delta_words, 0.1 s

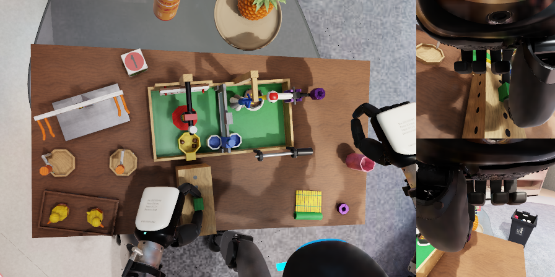R 451 710 10, -11 91 40, 22 41 -89, 0, tips -29 -88 198, -26 -103 207, -11 -72 124, 12 -75 124, 33 -86 130. L 121 770 -178, 71 70 6, -10 1 100, 25, tips 3 81 199, 4 124 206, 10 76 122, 32 81 120, 54 87 122. Camera 1016, 18 98 -5, 98 -18 0

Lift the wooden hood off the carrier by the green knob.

R right 0 tipaway 0t500501500i500500500m500500500r500500500 L left 1 down 7 tipaway 0 close 25t500500500i500500500
